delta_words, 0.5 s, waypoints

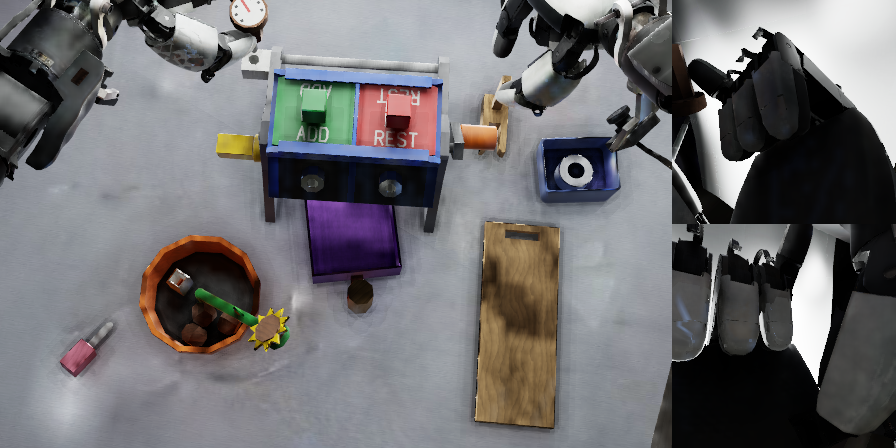R 158 785 372, -82 56 -9, 4 -11 -99, 31, tips 44 101 68, 46 45 74, 27 74 5, 40 74 -9, 51 73 -27. L -77 722 383, 98 17 -6, 6 0 100, 17, tips 36 -94 68, 35 -50 69, 12 -75 5, 24 -76 -10, 38 -78 -26. Camera 890, 0 96 27, 100 0 0

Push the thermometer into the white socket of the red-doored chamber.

R right 0 close 3t500500500i500499500r500500500 L right 35 up 74 near 62 tipaway 26 cw 21 tipleft 13 close 17
